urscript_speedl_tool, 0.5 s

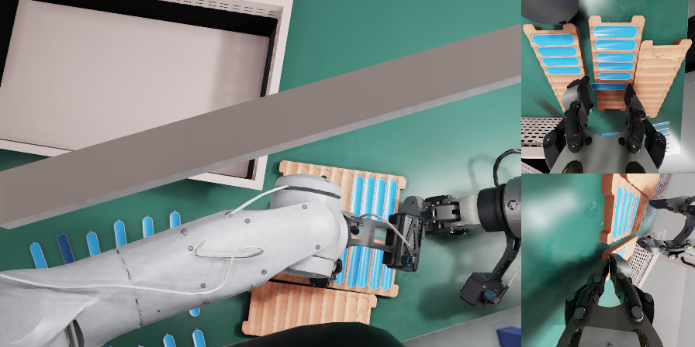R 200 1165 119, -81 58 -6, -58 -81 -4, 0. L 96 1145 77, 22 98 -3, -15 0 -99, 56. Camera 1186, 0 99 16, 100 0 0

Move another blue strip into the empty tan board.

speedl(in_tool([0.000, 0.000, 0.000, 0.00, 0.00, 0.00]), a=5) # right
rq_move(255) # right
speedl(in_tool([-0.003, 0.016, 0.004, 0.00, 0.00, 0.00]), a=5) # left
rq_move(150) # left
